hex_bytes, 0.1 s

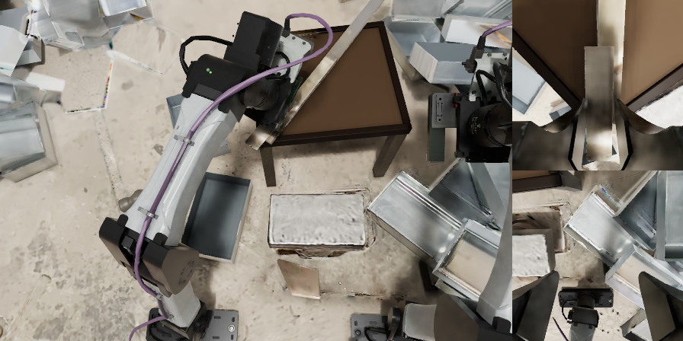R 278 568 272, 3 89 45, 100 0 -6, 87. L -24 610 390, 33 83 45, 80 1 -60, 29. Camera 884, -9 91 41, 100 10 0

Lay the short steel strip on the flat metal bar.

8008008008008008000007FC8007FA7F67FF804FFF
